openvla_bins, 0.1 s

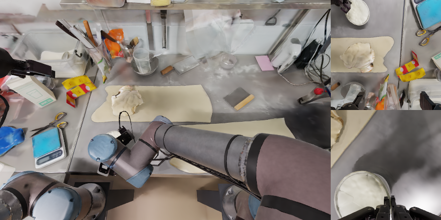R -220 188 706, -15 28 95, 64 76 -12, 4. L -394 -111 468, 2 0 100, -100 -3 2, 87. Camera 781, -1 -46 -89

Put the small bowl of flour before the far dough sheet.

128 129 131 128 128 128 0 128 128 128 128 128 128 255
